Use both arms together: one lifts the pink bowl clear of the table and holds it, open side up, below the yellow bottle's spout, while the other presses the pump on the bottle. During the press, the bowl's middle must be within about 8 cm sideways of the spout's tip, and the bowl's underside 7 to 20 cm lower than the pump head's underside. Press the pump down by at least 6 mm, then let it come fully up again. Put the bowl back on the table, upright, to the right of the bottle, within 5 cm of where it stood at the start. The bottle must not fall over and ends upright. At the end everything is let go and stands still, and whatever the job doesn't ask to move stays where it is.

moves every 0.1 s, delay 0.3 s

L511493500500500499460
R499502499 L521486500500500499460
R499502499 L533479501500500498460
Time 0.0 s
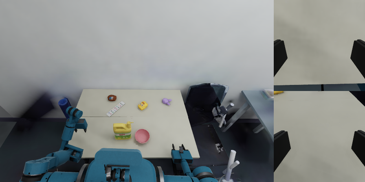C547 R591795374502542591600500498072e591771230 L385789401501600499600499498072e378763347

L542473501500500497460
L546471502501500496472
L545471501500500496488
L545471501500500497500
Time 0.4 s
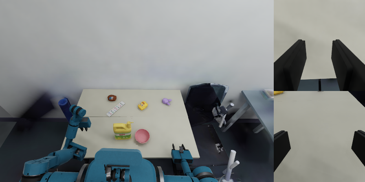C547 R591795374502542591600501498072e591771230 L396782401503600499600497498021e386760351

L545472501501500497500e524481515
L546472501500501497500e520480514
L544471501500501497500
L545471501500500497500
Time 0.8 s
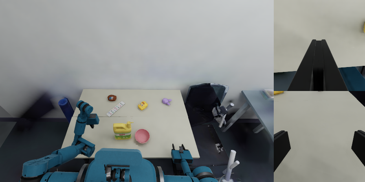C547 R591795374502542591600501498072e591771230 L417769401508600500600492498000e402753357

L545471500500500497500e523476511
L545471500500500497500e517475512
L543471501500501497500
L544471501500501497500
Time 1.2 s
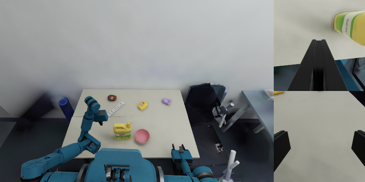C547 R591795374502542591600501498072e591771230 L437756400513599500599487497000e414743362

L545472501500500497500
L541473501500500497500
L536475501500500498500
L527482501
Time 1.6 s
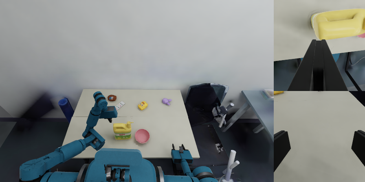C547 R591795374502542591600501498072e591771230 L456744400517599500598483497000e422732366

L518487501500500499500e495482509
L508493500e495491506
L499499501
L498501501
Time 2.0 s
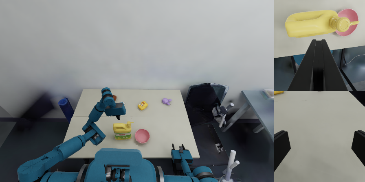C547 R591795374502542591600501498072e591771230 L472735399520598500598480496000e423721371

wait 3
R496501502e498502503
R485504507498500502500e493507511
R470506513495501505500e486513522
R456505517493501506500e480517532
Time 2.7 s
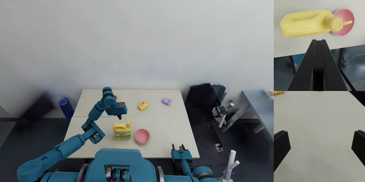C547 R591795374502542591600500498072e591771231 L473733399521598500598479496000e423719372

R446500520493500507500e476518540
R438494521493500507500e472518546
R435488519493499505500e470515549
R437481517494498504500e470511551
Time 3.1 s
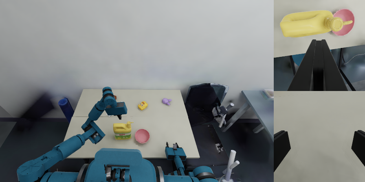C547 R576798380499550587600507496072e585776241 L473733399521598500598479496000e423719372

R441476512495498503500e471507549
R449475508496499502500e473503545
R458476505497499500500e477500539
R471480503498499500500e482499529
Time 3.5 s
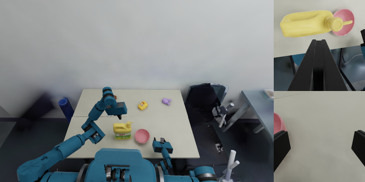C547 R550793388494560580599514496072e573782262 L473733399521598500598479496000e423719372

R483487502e489499517
R494495501e497499506
hold
hold
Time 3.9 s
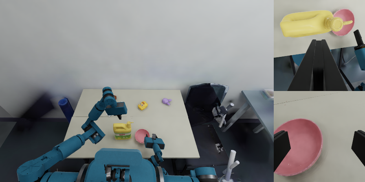C547 R535785390493563577599515497072e565783276 L473733399521598500598479496000e423719372

hold
hold
R500506502494499499466
R501512504489498499466
R501507506491498501478e511500536
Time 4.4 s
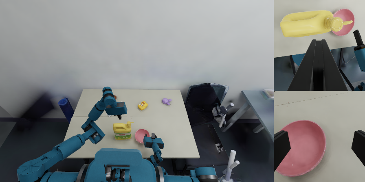C547 R534784390493563577599515497072e564782279 L473733399521598500598479496000e423719372

R502508506490499501493e517500540
R503510507489498499500
R502507506491498499500
R501508506491499500500e509495531
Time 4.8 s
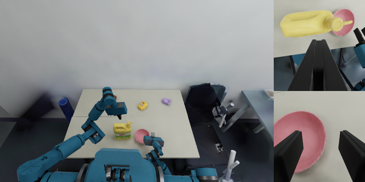C547 R534789391491574567599515497041e565782289 L473733399521598500598479496000e423719372

R501511506489499500500e513494536
R503507507491498499500
R501508506491498500500
R500511505488499500500
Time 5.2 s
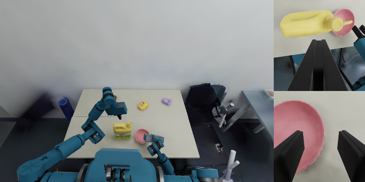C547 R534793393489584554599515497039e568780302 L473733399521598500598479496000e423719372

R500509505490499500500e511491528
R498508506496499500500e519495519
R501511506498499499500
R500510504
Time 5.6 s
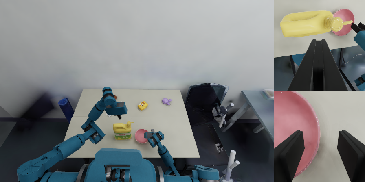C547 R534798394487591539599515497039e569777313 L473733399521598500598479496000e423719372

R499508503
R499509503e513499505
R500506502499500500461e513498506
R502501501499500500461
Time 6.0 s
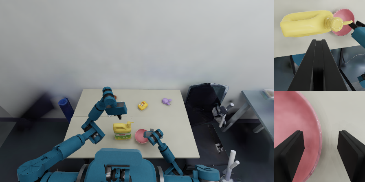C547 R534802397487593535599514497039e573776317 L473733399521598500598479496000e423719372

R500500500500500500474
R500500500500500500490
R500500500500500500495
R500500500500500500495
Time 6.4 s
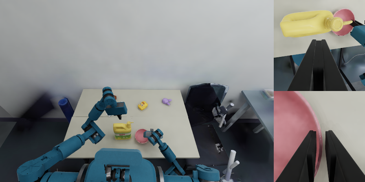C547 R534804397487593535599515497008e576776319 L473733399521598500598479496000e423719372

R500500500500500500495
R499492502
R498483503
R495471507
R493463509e496483531
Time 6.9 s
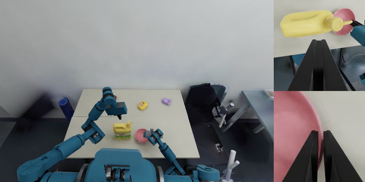C547 R534804397487593534599514497005e576775320 L473733399521598500598479496000e423719372

R489464514e497480534
R488468518
R489478515
R491487511
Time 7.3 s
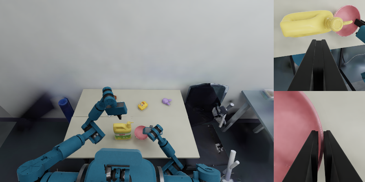C547 R531791400487593534599515497005e574770328 L473733399521598500598479496000e423719372

R496494505e506493511
R499498501e509496506
R502499501
hold
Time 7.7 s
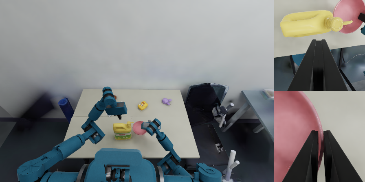C547 R527783405487593534599515498005e571764337 L473733399521598500598479496000e423719372

hold
hold
hold
L505502501e498499501
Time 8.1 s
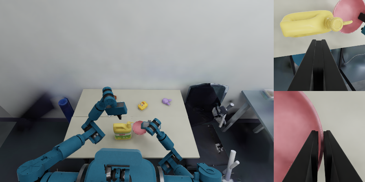C547 R527783405487593534599515498005e573763338 L473733399521598500598479496000e422718372

L517509504502501500500e492496505
L527519506502502500500e485492509
L530528506e481488510
L524534506e481487510
L516533506499498501500e484490508
L506523504e490493505
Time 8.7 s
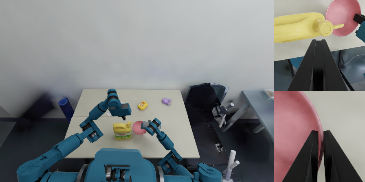C547 R527783405487593534599515498005e573763338 L482739401522598501597478494000e418716374

L502508502e496497502
hold
hold
hold
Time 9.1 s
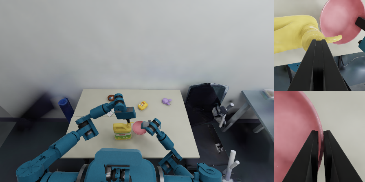C547 R527783405487593534599515498005e573763338 L489751402521598500598479496000e413713377

hold
L500504500
L500507500
L500507500
L500507500
L500505500
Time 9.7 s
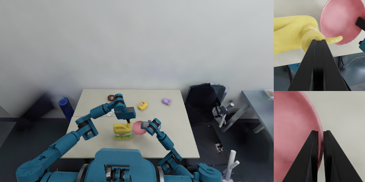C547 R527783405487593534599515498005e573763338 L489752402521598500598479496000e412713377

L500504500e504507497
L500504500e504508497
L501505499
L500505500
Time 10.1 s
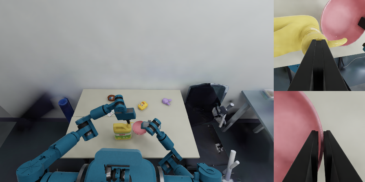C547 R527783405487593534599515498005e573763338 L489754403521598500598479496000e412715377

L500504500
L500503500
L500503500
L500504500
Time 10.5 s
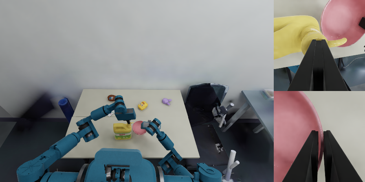C547 R527783405487593534599515498005e573763338 L489755403521598500598479496000e413717376

L499504500
L499504500
L500504500
L500500500
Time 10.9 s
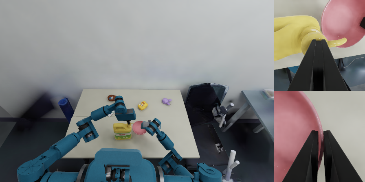C547 R527783405487593534599515498005e573763338 L489756403521598500598479496000e413717376

L500500500
hold
hold
L499500500
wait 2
L500494500
L500487500
L494477501
L488470501
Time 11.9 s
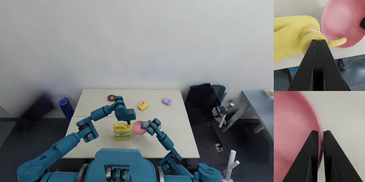C547 R527783405487593534599515498005e573763338 L489756403521598500598479496000e413717376

L475467504500500500540
L463467505501500500540
L467475505501499499540
L475482504500499499540
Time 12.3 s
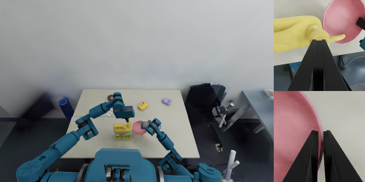C547 R527783405487593534599515498005e573763338 L485747403521598500598479496006e411712378

L487491502500500500530
L497498501500500500515
hold
hold
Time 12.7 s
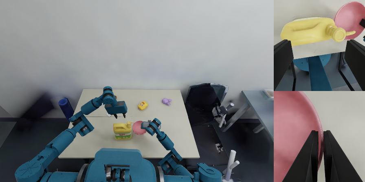C547 R527783405487593534599515498005e573763338 L472737405521598500598479497065e403708380

hold
R507518493e509512486
R519549477e526530459
R522554470e529532452
R512528481e514515474
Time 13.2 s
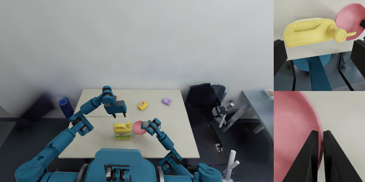C547 R528784405487593535599515498005e574765337 L472737405521598500598479497072e402708381

R503506496
hold
hold
hold
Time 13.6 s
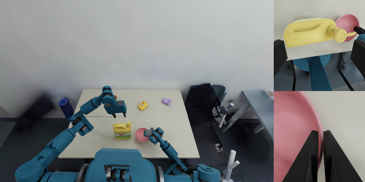C547 R534799397487593534599515497005e581773324 L472737405521598500598479497072e402708381

R500506500
R500512500
R501510499
R500507499
R500507500
R500504500500501500531
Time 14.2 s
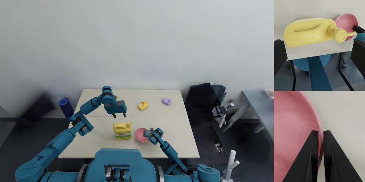C547 R533801398487593535599515498005e581774323 L472737405521598500598479497072e402708381

R501501499500501500531e505500501
R500500499500500500521e506499501
R501500501500500500506
hold
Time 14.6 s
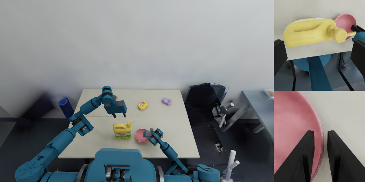C547 R534803397487593535599515497022e582774322 L472737405521598500598479497072e402708381

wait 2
R501492497
R502483494
R503474491
R504468489
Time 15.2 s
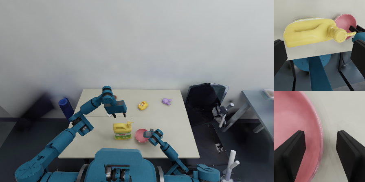C547 R534803397487593535599515497036e583774323 L472737405521598500598479497072e402708381

R516468492501500500536
R528469495501500500536
R525477497500500501524
R518485499500500501508
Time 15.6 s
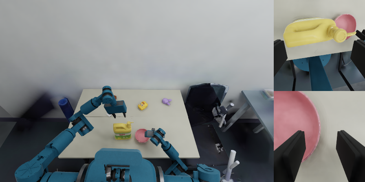C547 R537792392488593535599514497042e582772325 L472737405521598500598479497072e402708381

R509493500
R502498500
hold
hold
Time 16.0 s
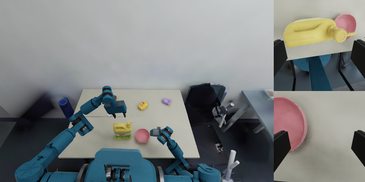C547 R545783391487593535599515496072e586771328 L472737405521598500598479497072e402708381

hold
hold
hold
hold
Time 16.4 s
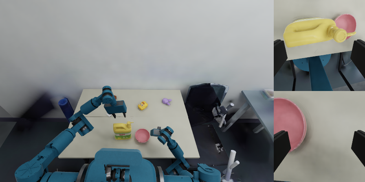C547 R546783391487593535599515496072e586771328 L472737405521598500598479497072e402708381

hold
hold
hold
hold
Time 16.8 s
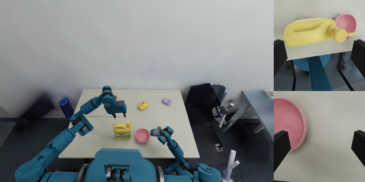C547 R546783391487593535599515496072e586771328 L472737405521598500598479497072e402708381

hold
hold
hold
hold
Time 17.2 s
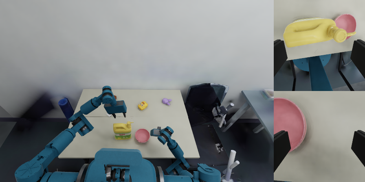C547 R546783391487593535599515496072e586771328 L472737405521598500598479497072e402708381

done
